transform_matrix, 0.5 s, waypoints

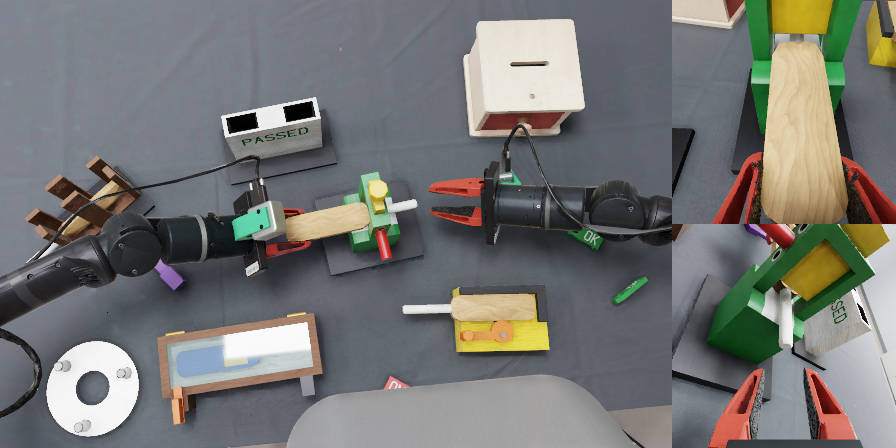R 406 -111 107, 27 89 -37, 72 7 69, 32. L 390 97 102, 8 -86 -50, -100 -9 -1, 38. Camera 211 64 921, 22 -3 -98, -12 -99 0
right matrix: -0.635 0.722 0.274 0.406 0.459 0.067 0.886 -0.111 0.622 0.689 -0.373 0.107; gripper: 0.032
left matrix: 0.042 -0.996 0.083 0.390 -0.502 -0.093 -0.860 0.097 0.864 -0.006 -0.503 0.102; gripper: 0.038

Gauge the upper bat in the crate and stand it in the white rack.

right matrix: -0.635 0.720 0.279 0.408 0.463 0.066 0.884 -0.113 0.618 0.691 -0.375 0.107
left matrix: 0.050 -0.995 0.084 0.384 -0.505 -0.097 -0.857 0.149 0.861 0.001 -0.508 0.103; gripper: 0.000
